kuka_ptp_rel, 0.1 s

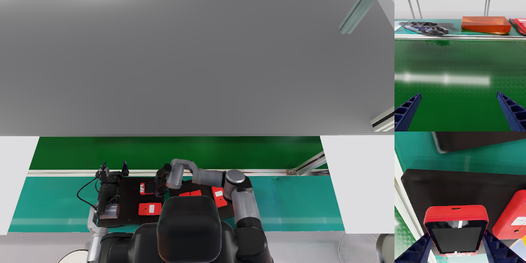R joints -67 -14 68 -83 -64 61 74, 295 175 82, -2 41 -91, -100 -5 0, 61. L joints 14 30 4 -102 24 6 82, 436 399 118, 96 4 -26, 4 -100 0, 103. Camera 58 -42 1281, 43 -2 -90, -4 -100 0

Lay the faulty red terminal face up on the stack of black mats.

R: PTP_REL {A1 0.49, A2 0.55, A3 0.28, A4 0.88, A5 0.13, A6 -0.78, A7 -0.44}
R: GRIP(44.2)
